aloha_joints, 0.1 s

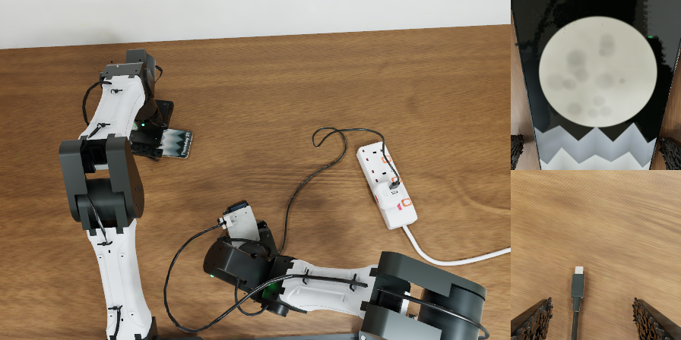R joints 67 103 45 4 34 36, 239 72 51, 71 23 -66, 32 -95 2, 48. L joints 1 141 115 -65 0 -79, 469 256 15, -1 0 -100, 98 -18 -1, 85. Camera 10 26 902, 39 1 -92, -4 -100 -3
[0.010, 2.455, 2.015, -1.137, -0.002, -1.376, 0.99, 1.165, 1.804, 0.794, 0.062, 0.596, 0.628, 0.56]

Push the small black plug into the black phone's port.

[0.010, 2.456, 2.017, -1.138, 0.000, -1.373, 1.00, 1.166, 1.805, 0.806, 0.065, 0.598, 0.629, 0.55]
